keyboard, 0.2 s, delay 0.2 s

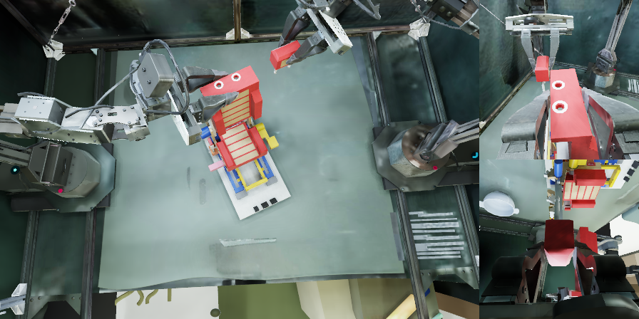R 90 538 364, -64 70 -32, 44 -1 -90, 27. L -25 485 264, 89 16 43, 44 -3 -90, 36. Camera 861, -1 97 26, 100 1 0

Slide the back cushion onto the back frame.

R> s1 x27 L> f14 x36
